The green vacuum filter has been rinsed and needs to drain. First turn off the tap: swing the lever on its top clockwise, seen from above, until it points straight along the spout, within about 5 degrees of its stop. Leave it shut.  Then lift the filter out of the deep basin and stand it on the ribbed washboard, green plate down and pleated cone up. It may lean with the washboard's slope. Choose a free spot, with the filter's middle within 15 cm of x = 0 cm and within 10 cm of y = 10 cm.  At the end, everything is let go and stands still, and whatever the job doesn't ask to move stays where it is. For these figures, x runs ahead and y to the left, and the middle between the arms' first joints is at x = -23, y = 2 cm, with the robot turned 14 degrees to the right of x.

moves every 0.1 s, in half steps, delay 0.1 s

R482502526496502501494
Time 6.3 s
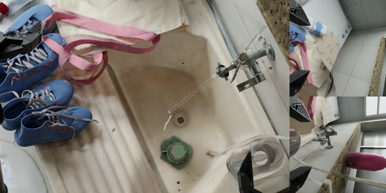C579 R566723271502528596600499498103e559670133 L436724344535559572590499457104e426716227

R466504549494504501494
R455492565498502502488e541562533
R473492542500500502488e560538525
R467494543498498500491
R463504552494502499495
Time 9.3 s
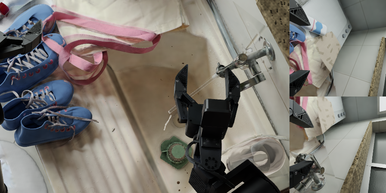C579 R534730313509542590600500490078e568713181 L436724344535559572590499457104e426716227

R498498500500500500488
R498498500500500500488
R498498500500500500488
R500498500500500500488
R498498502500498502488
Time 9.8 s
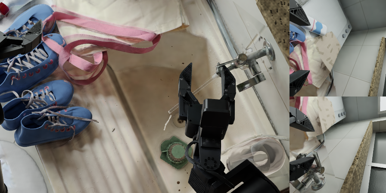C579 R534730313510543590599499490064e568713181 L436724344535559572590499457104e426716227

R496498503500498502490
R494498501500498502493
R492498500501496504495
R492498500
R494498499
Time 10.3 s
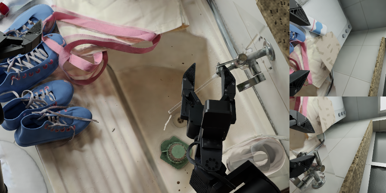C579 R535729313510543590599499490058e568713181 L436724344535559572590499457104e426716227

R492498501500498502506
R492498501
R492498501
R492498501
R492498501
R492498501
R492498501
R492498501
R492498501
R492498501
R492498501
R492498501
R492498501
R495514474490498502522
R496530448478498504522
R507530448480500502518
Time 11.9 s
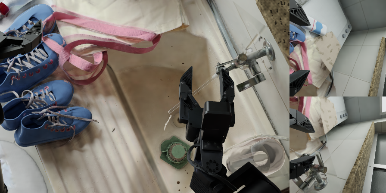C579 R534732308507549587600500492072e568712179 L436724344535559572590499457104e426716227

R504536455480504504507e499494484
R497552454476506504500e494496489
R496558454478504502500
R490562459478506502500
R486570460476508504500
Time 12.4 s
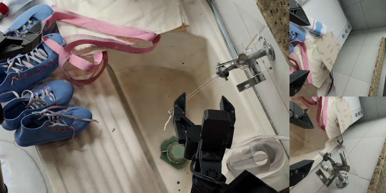C579 R532744297509564576599501488078e565711176 L436724344535559572590499457104e426716227

R483568463478508504500e486502499
R493544475486504503500e509500504
R492542479488502500500
R493556473482506501500
R483570463478508504500
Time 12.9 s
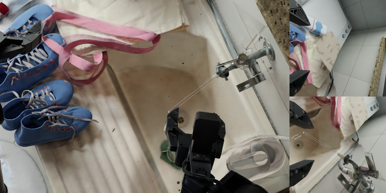C579 R529757290509575565599502483078e562712175 L436724344535559572590499457104e426716227

R491544475486506503500e512502508
R493544475486504503500e523504514
R496558476484504501500
R488570470482506501500
R494542481488504502500e510504512
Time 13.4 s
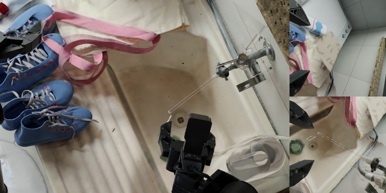C579 R526771283510584553597503478078e560712177 L436724344535559572590499457104e426716227

R496544480488504502500e521504514
R501558482488506500500
R493572471484506501500
R494544481490504502500e511504516
R497544486490504502500e522504520
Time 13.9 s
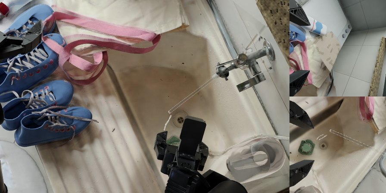C579 R523784278509589544596503473078e560713179 L436724344535559572590499457104e426716227

R503562485490504500500
R500574478488504500500
R499546484492502500500
R502544489492504500500e514504522
R504560489492506501500e518506529
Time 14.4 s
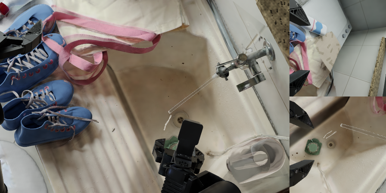C579 R522797274509593536595503469078e561714183 L436724344535559572590499457104e426716227

R509574484490502500500
R504546489494502499500
R505546493494504499500
R504562491494504501500e503504528
R510568488492504500500e508504531
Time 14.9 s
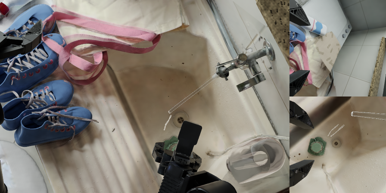C579 R523812272509595530594502465078e562715188 L436724344535559572590499457104e426716227

R511546492
R505536495496502501500
R503536493
R507536493496502499500
R505530495e509502525
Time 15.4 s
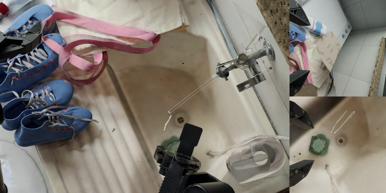C579 R525822270510596526593500464078e562716193 L436724344535559572590499457104e426716227

R502522498e515502526
R507518497498500498500
R505516495
R506516497
R504516497
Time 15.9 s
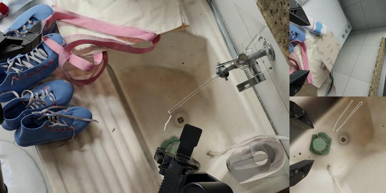C579 R525827269509596525593501463078e563716197 L436724344535559572590499457104e426716227

R504516497498502498500e508500519
R502510498e509500517
R507504503
R506502499
R506502497
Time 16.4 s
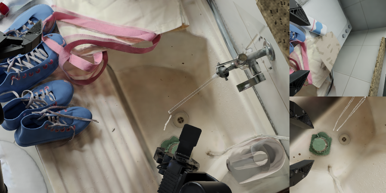C579 R524829269510597524593500462078e563717199 L436724344535559572590499457104e426716227

R504502497
R504502497
R504500497
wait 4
R501530506
R502554512
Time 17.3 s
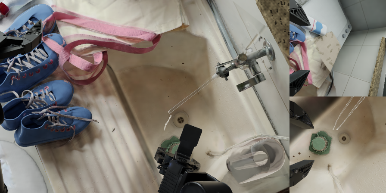C579 R525831269510597524593500462078e562717201 L436724344535559572590499457104e426716227

R505554515
R503528514
R502522512
R500526512e492498536
R502526510e493498538
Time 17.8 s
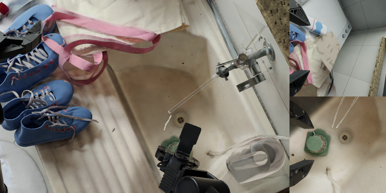C579 R525841271510597523592500461078e557717207 L436724344535559572590499457104e426716227

R505520513
R502516510
R500514508
R501514508
R500514508
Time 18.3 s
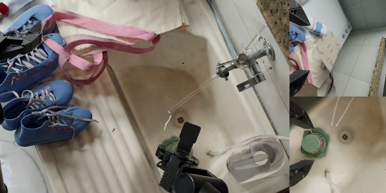C579 R526846272510597524593500462078e554716214 L436724344535559572590499457104e426716227

R500512508
R500506508e497496519
R501502506500500502460e505498513
R503500507502496500460
R505500503502500500461
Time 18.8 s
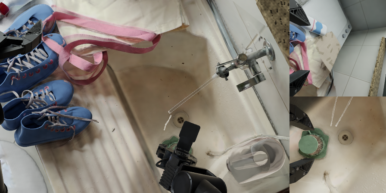C579 R526847273509597524593500462053e552716217 L436724344535559572590499457104e426716227

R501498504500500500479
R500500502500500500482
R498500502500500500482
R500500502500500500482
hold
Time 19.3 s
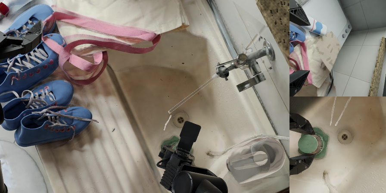C579 R527847273509597524593500462050e555716215 L436724344535559572590499457104e426716227

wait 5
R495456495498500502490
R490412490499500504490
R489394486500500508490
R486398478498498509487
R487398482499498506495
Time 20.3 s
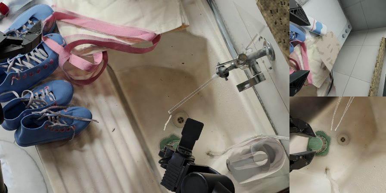C579 R525828272506597522593503462033e567716207 L436724344535559572590499457104e426716227

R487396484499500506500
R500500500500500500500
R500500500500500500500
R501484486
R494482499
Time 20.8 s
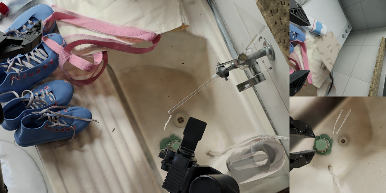C579 R523817271504597522593505462032e573715202 L436724344535559572590499457104e426716227

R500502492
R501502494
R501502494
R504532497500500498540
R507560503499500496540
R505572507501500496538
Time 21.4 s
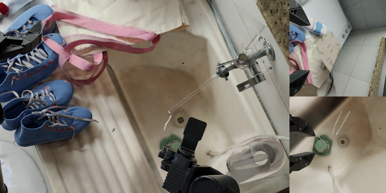C579 R524823270505598521593503462058e571715203 L436724344535559572590499457104e426716227

R505570513501500496521
R505564507501500496510
R506552511
R505542507499500496500
R503522507
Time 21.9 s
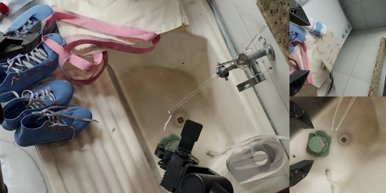C579 R526838272508597522593501462079e562716210 L436724344535559572590499457104e426716227

R500518508
R501522508
R501520506502500498500
R501516506
R499514504e490496522
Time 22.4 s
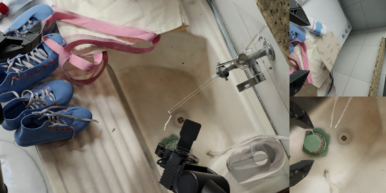C579 R525843273509597523593500462079e557716214 L436724344535559572590499457104e426716227

R501514506e492496524
R504512509
R501512508
R499506506
R499500506502500498460
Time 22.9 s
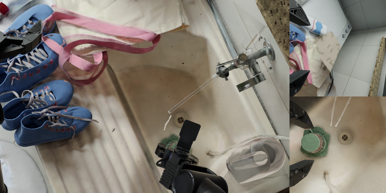C579 R526846273509597523593500462079e554716218 L436724344535559572590499457104e426716227

R501500504502500498460
R498500502502500500460
R501498504500498500478
R500500502500498500484
R501500504502500500484
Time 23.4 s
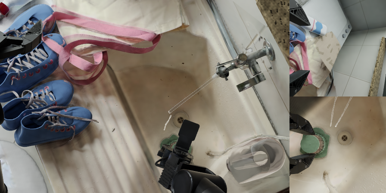C579 R526846274510597523593500463048e553716218 L436724344535559572590499457104e426716227

R500500502500500500484
hold
hold
hold
hold
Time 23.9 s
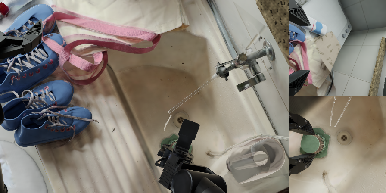C579 R526846274510597523593499463048e557716216 L436724344535559572590499457104e426716227

R495458497
R493416493499500504490
R490402490500500508490
R490400488499500506490
R488400488
R488400488499500506490
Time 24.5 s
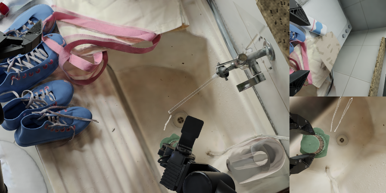C579 R524823272508597522592501462048e572715208 L436724344535559572590499457104e426716227

R486402488499500506490
R488400490499498506490
R465406488496498513490
R451414491495500515490e501500482
R435440492493500518490e480506490
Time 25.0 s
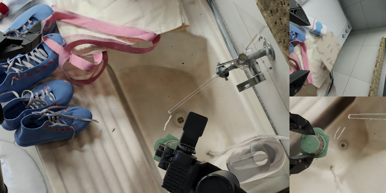C579 R518799270499598518592508462048e579713203 L436724344535559572590499457104e426716227

R428464493492500520490
R429476493491500518490
R459484498496500509490
R457492500496500511490
R440496497493500516490
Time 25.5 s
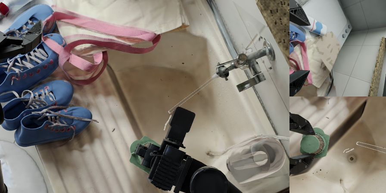C579 R503793268486598512590518461048e573715203 L436724344535559572590499457104e426716227

R426494497493500518490
R453496499496500511490
R460506495496500509490
R460512495496500509490
R458512496496500509490e490502520
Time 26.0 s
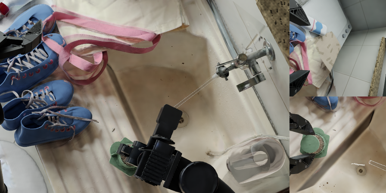C579 R490793268475596508588526460048e569716205 L436724344535559572590499457104e426716227

R467510496497500507490e496500523
R484506499
R491510496
R491514496
R491516496
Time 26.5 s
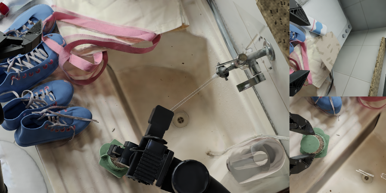C579 R485796267472596507587529460048e567716208 L436724344535559572590499457104e426716227

R493514495e503498514
R493512497e505498517
R495514497
R495514497
R495508497
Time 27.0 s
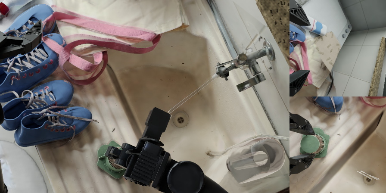C579 R483799266472596507587528460048e567716210 L436724344535559572590499457104e426716227

hold
hold
hold
R498500500500498500530
R498500500500498500530
R500500500500500500525
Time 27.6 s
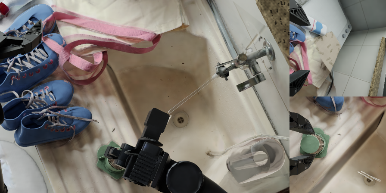C579 R483799267472596507587528460067e566716210 L436724344535559572590499457104e426716227

R500500498498500500510
hold
hold
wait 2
R515460503
R529420505
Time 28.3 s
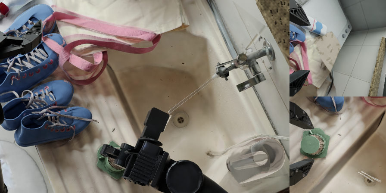C579 R484797266472596505587527460076e568715210 L436724344535559572590499457104e426716227

R534402508
R533404504
R519442503
R504482501
R501500496
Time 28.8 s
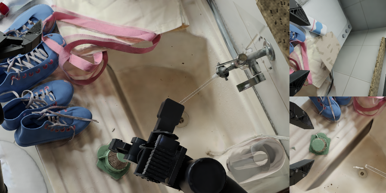C579 R490779268472596506587528460076e574714209 L436724344535559572590499457104e426716227

R501500496
R499500496
hold
hold
hold
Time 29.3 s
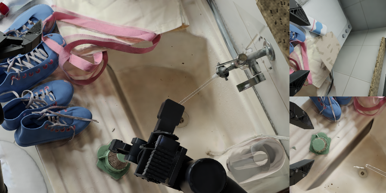C579 R490779268472596506587528460076e574714208 L436724344535559572590499457104e426716227

hold
hold
hold
hold
hold
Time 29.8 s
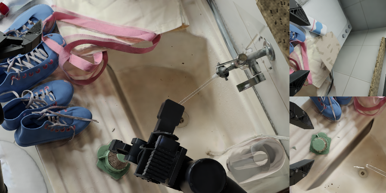C579 R490779267472596506587528460076e574714208 L436724344535559572590499457104e426716227

hold
hold
hold
hold
hold
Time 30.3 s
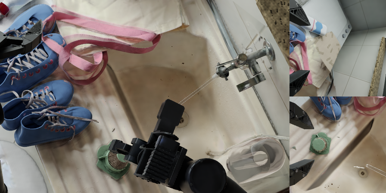C579 R490779267472596506587528460076e574714208 L436724344535559572590499457104e426716227

done
